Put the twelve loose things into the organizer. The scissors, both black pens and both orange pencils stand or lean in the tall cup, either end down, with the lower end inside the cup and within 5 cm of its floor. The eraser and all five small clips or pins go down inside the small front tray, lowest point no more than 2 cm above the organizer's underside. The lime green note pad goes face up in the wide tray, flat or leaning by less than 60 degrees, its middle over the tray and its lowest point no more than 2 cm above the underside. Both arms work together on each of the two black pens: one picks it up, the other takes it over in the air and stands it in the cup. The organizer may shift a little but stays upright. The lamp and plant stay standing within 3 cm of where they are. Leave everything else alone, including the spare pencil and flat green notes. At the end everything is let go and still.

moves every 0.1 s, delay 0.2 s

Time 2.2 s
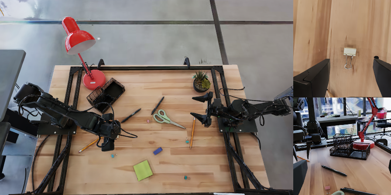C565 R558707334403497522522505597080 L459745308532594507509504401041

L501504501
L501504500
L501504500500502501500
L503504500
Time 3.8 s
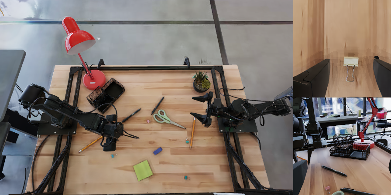C565 R558707334403497522522505597080 L462751308532595504502504400041

L500503501
L500503500
L500504500
L500505500
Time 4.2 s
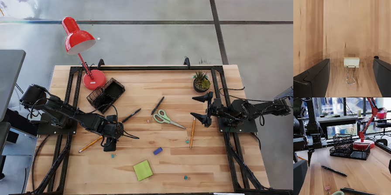C565 R558707334403497522522505597080 L462753308532595504502504400041

L500503500
L500504500
L500505500
L500500500
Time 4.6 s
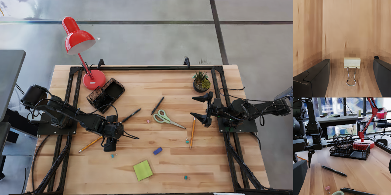C565 R558707334403497522522505597080 L462754308532594504502504400040

L500500500
hold
hold
hold
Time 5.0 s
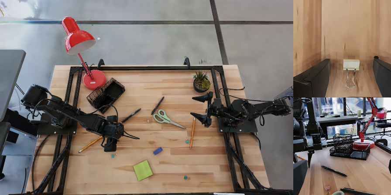C565 R558707334403497522522505597080 L462754308533594504502504400040

L500500500
L500499500500500499460
L500499500500500499460
L500500500499500500473
L500500500499500500487
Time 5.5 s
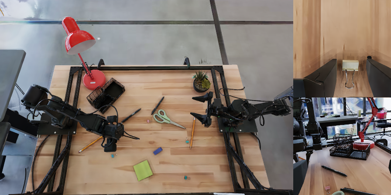C565 R558707334403497522522505597080 L462754307533594504501504400014

L500500501500500500487
L499500500501500500487
L499493500
L498485501
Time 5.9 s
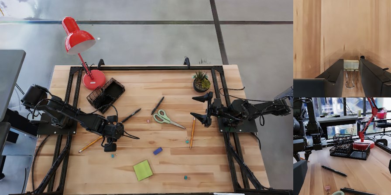C565 R558707334403497522522505597080 L462754308533594504502503400014

L497474501
L497465501
L498477500
L499492500
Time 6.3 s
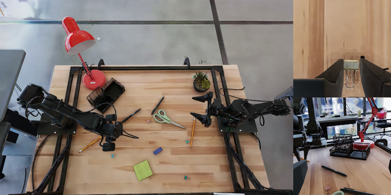C565 R558707334403497522522505597080 L461747308533594504502504400014

hold
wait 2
L499499509503503501490
L496498516505506502490
L490497533511512505490
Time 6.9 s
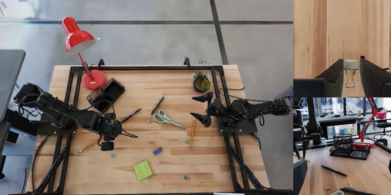C565 R558707334403497522522505597080 L461743308532595504501504400014

L485497546515517508490
L484497554516519512490
L484495555515519513490
L482495554512518515490
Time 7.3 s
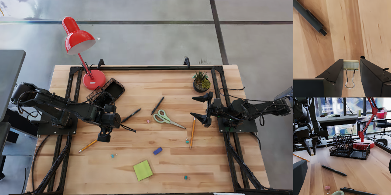C565 R558707334403497522522505597080 L456742322526596514482518403014

L482496555510517517490
L483496553507516517490
L483496551505516518490
L488497538502512513490
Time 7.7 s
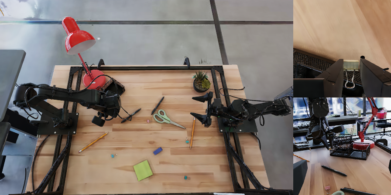C565 R558707334403497522522505597080 L449740344510597524455525415014

L492498526501508509490
L496500512500503504490
L499500503
hold
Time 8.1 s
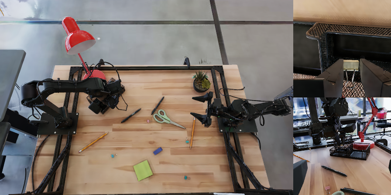C565 R558707334403497522522505597080 L445739358497597526438519424014

hold
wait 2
L502507500500501500490
L504514501500502500490
L502517501
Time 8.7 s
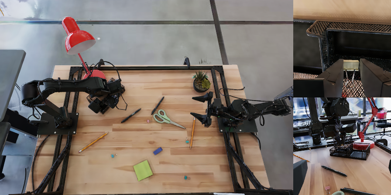C565 R558707334403497522522505597080 L445739358497597526438519424014

L500517501
L500514501
L500512501
L500508501
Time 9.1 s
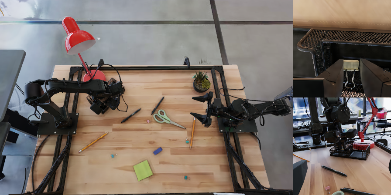C565 R558707334403497522522505597080 L445745358498597526437519425014

L500506501
L501502500500500500514
L500500500500500500509
L500499500500500500507
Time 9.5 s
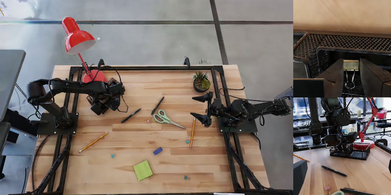C565 R558707334403497522522505597080 L445749359498597526437519425015

hold
hold
hold
hold
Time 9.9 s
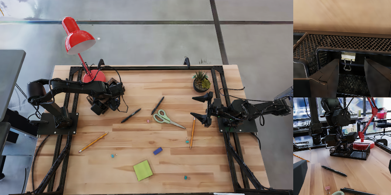C565 R558707334403497522522505597080 L445749358497597526437519425023

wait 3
L500490499
L500480498
L503476483499496497500
L506477470498492495500
L507489452496486493517
L509499440494482492517
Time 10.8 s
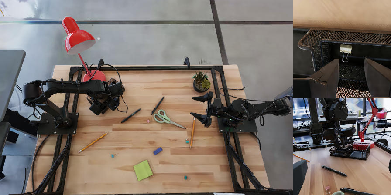C565 R558707334403497522522505597080 L446741354499597525439519423023

L509505434493481493510
L509504435493481494500
L508505435493479496500
L509504435493478497500
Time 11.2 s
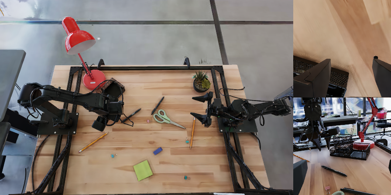C565 R558707334403497522522505597080 L450741327504598517464517408039

L510504435493476498500
L509504434493475500500
L509503437494473501500
L509503440494473502500
